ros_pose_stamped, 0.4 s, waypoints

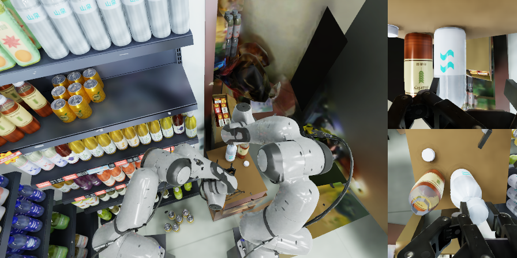R 540 -260 -404, 0 0 -100, -11 99 0, 30. L 471 -201 -537, 88 -31 -36, 34 94 1, 88. Camera -86 8 740, 55 -2 -84, -8 -100 -3
right_pose: {position: {x: 0.5396, y: -0.2597, z: -0.4041}, orientation: {x: 0.055, y: -0.999, z: 0.001, w: 0.002}}
right_gripper: {position: 0.0300}
left_pose: {position: {x: 0.4706, y: -0.2009, z: -0.5368}, orientation: {x: 0.146, y: 0.812, z: -0.092, w: 0.557}}
left_gripper: {position: 0.0884}

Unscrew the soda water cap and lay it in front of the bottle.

right_pose: {position: {x: 0.4872, y: -0.2731, z: -0.4150}, orientation: {x: 0.055, y: -0.998, z: 0.001, w: -0.022}}
right_gripper: {position: 0.0000}
left_pose: {position: {x: 0.4628, y: -0.1226, z: -0.4879}, orientation: {x: 0.105, y: 0.813, z: -0.073, w: 0.569}}
left_gripper: {position: 0.0883}
